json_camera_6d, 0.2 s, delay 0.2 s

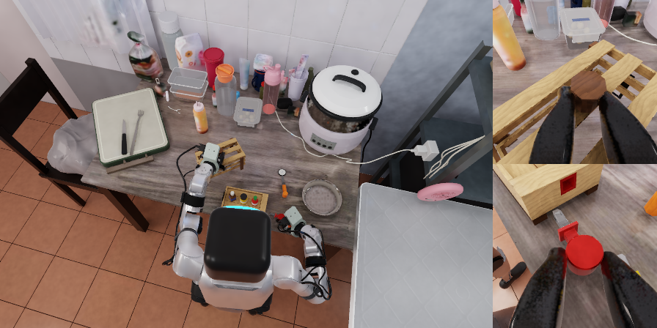R 146 220 1217, -53 -25 81, 77 -54 33, 28. L -106 -43 1190, 29 -51 81, 95 28 -16, 20. Camera 1191, 2 -51 -86
{"right": {"position": [0.146, 0.220, 1.217], "rotation": [-0.355, -0.803, -0.479, 0.773, -0.540, 0.332], "gripper": 0.028}, "left": {"position": [-0.106, -0.043, 1.190], "rotation": [0.147, -0.810, -0.568, 0.946, 0.282, -0.157], "gripper": 0.020}}

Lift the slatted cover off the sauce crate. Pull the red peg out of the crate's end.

{"right": {"position": [0.140, 0.233, 1.223], "rotation": [-0.321, -0.819, -0.475, 0.810, -0.498, 0.312], "gripper": 0.000}, "left": {"position": [-0.126, -0.043, 1.240], "rotation": [0.108, -0.803, -0.586, 0.974, 0.204, -0.099], "gripper": 0.000}}
